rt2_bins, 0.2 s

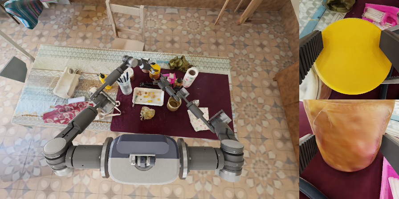R 672 -76 54, 79 43 -44, 47 -88 0, 73. L 708 -67 134, 26 -64 -72, -93 -37 0, 66. Camera 21 -14 1271, 33 0 -94, 1 -100 1

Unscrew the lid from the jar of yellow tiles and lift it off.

0 128 128 128 128 128 128 0 128 129 128 128 128 128 26
